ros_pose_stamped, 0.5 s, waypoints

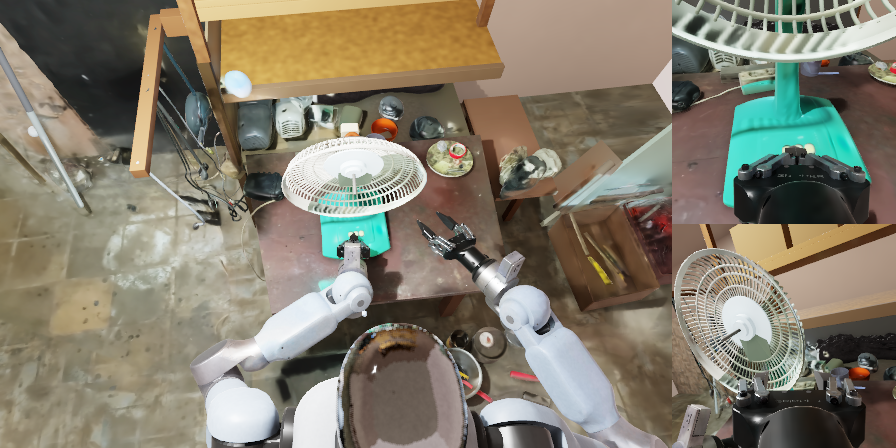R 502 -146 305, 80 58 -14, 54 -80 -25, 62. L 587 29 62, 83 -3 -56, -3 -100 0, 0. Camera -49 58 1258, 49 2 -87, 2 -100 -1
right_pose: {position: {x: 0.5024, y: -0.1465, z: 0.3052}, orientation: {x: -0.741, y: -0.137, z: -0.594, w: 0.281}}
right_gripper: {position: 0.0620}
left_pose: {position: {x: 0.5871, y: 0.0291, z: 0.0617}, orientation: {x: 0.883, y: -0.013, z: 0.470, w: 0.010}}
left_gripper: {position: 0.0000}

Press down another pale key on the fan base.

right_pose: {position: {x: 0.5025, y: -0.1468, z: 0.3053}, orientation: {x: -0.744, y: -0.138, z: -0.591, w: 0.281}}
right_gripper: {position: 0.0618}
left_pose: {position: {x: 0.5885, y: 0.0203, z: 0.0561}, orientation: {x: 0.882, y: -0.009, z: 0.471, w: 0.006}}
